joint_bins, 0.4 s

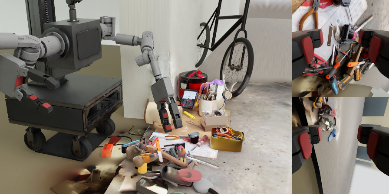R joints -24 -20 38 115 -141 -122 -142, 171 -498 411, 93 2 -36, 36 2 93, 106. L joints 4 86 21 -75 -66 41 -136, 606 5 106, 42 -37 -83, 58 -59 56, 106. Camera 1026 -1619 904, -32 88 -34, 94 34 0

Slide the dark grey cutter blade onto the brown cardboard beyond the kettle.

128 128 128 128 128 128 128 255 134 140 130 147 129 121 129 255
